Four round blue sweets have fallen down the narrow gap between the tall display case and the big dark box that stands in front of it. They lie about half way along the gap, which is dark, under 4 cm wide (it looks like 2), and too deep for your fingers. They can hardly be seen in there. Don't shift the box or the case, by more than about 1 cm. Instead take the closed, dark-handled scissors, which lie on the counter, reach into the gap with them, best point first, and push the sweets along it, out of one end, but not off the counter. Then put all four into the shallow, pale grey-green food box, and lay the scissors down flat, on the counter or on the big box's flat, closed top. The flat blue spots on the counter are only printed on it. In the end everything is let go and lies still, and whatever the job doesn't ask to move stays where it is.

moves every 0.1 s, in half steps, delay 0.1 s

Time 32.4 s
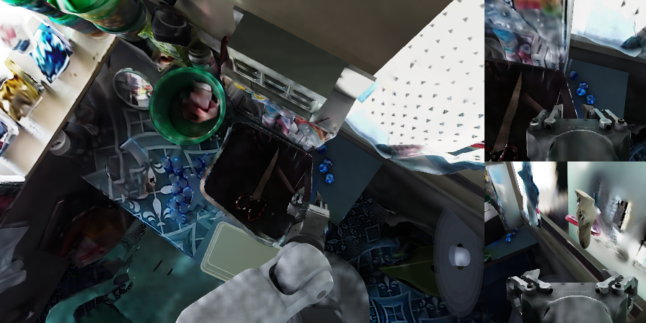C584 R670677189467557575592503538102e669641047 L531706245518588544595496469034e442608172

L547524533488482507500
L544526532488484507500
L526514524493490504500
L522512522495490503500
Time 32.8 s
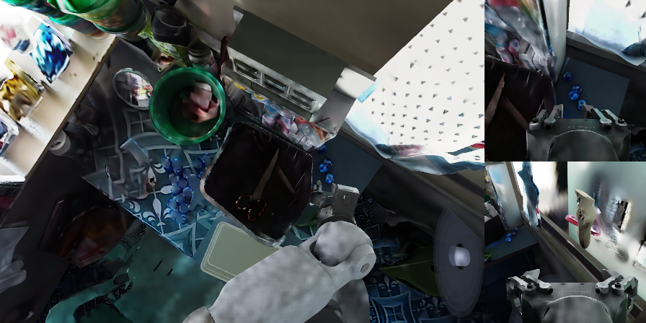C584 R670677189467557575592503538102e669641047 L541710250510592538598498479034e458605184

L522518518494490501500
L528516516494492501500e532532523
L516514516495492503500e522536518
L518512511496494500500
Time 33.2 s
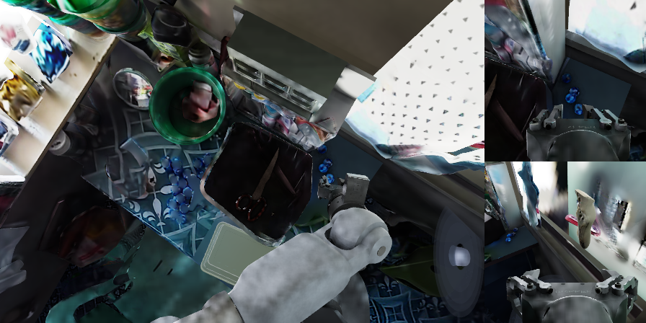C584 R670677189467557575592503538102e669641047 L545713253506594534599499486034e465608188

L514508508
L509506508498496501500
L510506506e509528508
L510506506498498501500e507532508
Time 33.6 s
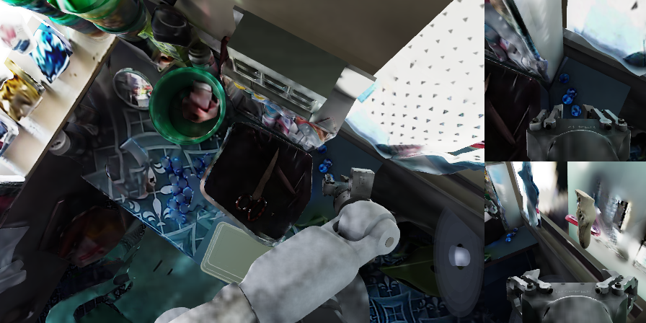C584 R670677189467557575592503538102e669641047 L547715254505594533599499488034e468611191

L509508504496498500500
L508506507497496502500
L507504505
L504502502e498516501
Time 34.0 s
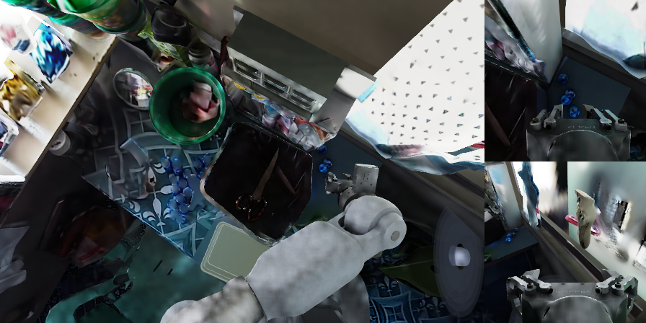C584 R670677189467557575592503538102e669641047 L549716255503595531600500490034e470615192

Le495514499
hold
hold
hold
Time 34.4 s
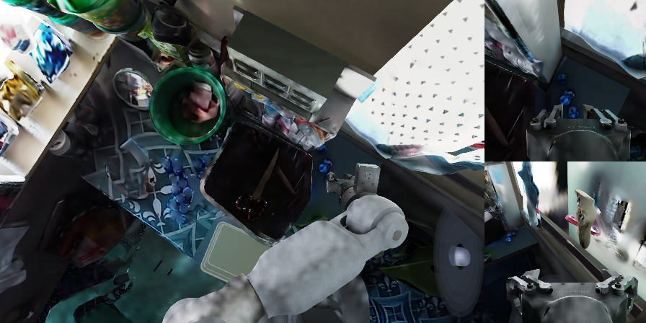C584 R670677189467557575592503538102e669641047 L549716255503595531600500490034e470617192

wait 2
L500530507
L500558516
L500560512
L499558514
L502562520
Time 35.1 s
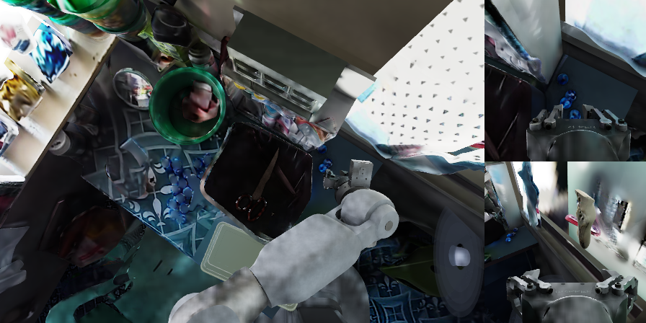C584 R670677189467557575592503538102e669641047 L549725258503595531600500490034e472622193

L499558510
L498556513e526510508
L503562521e533510509
L497554518
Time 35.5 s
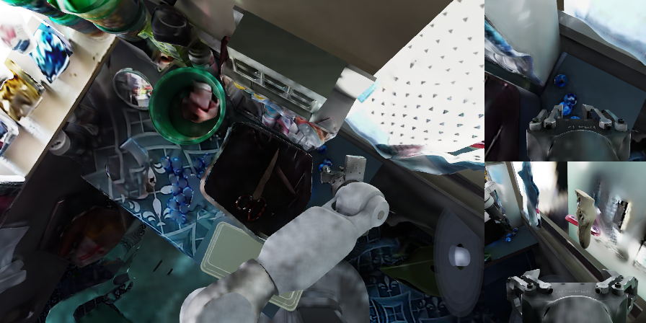C584 R670677189467557575592503538102e669641047 L550737261504595530600500490034e476626195

L496542516
L502536515
L502530508
L499520503e516494504
